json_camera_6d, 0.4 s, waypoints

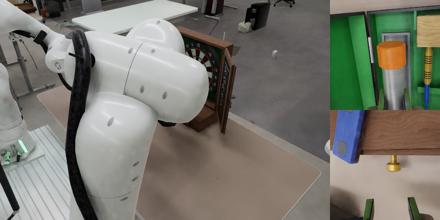R 17 -3 1074, -18 32 93, 59 79 -16, 40. L -268 -22 1167, 17 73 67, -77 52 -38, 22. Camera 720, 0 -82 -58
{"right": {"position": [0.017, -0.003, 1.074], "rotation": [0.790, -0.513, 0.336, 0.585, 0.794, -0.162], "gripper": 0.040}, "left": {"position": [-0.268, -0.022, 1.167], "rotation": [0.621, 0.447, -0.643, -0.766, 0.520, -0.378], "gripper": 0.022}}

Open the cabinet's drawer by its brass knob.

{"right": {"position": [0.021, -0.001, 1.092], "rotation": [0.794, -0.534, 0.290, 0.600, 0.765, -0.235], "gripper": 0.040}, "left": {"position": [-0.268, -0.015, 1.179], "rotation": [0.621, 0.447, -0.643, -0.765, 0.523, -0.375], "gripper": 0.000}}
